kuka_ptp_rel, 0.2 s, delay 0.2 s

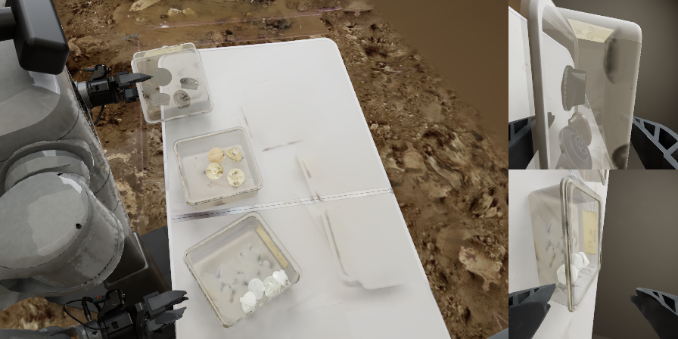R joints 6 87 -87 -111 -89 -3 -50, 80 -218 115, 96 6 -26, 26 1 97, 79. L joints -29 47 86 -87 -114 -12 -60, 208 397 109, 99 -13 -4, -1 -39 92, 67. Camera 118 -476 976, 23 48 -85, 90 -43 0

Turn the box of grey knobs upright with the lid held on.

R: GRIP(78.8)
L: PTP_REL {A1 7.22, A2 -2.08, A3 -5.33, A4 -6.63, A5 14.19, A6 -11.05, A7 13.31}
L: GRIP(27.1)
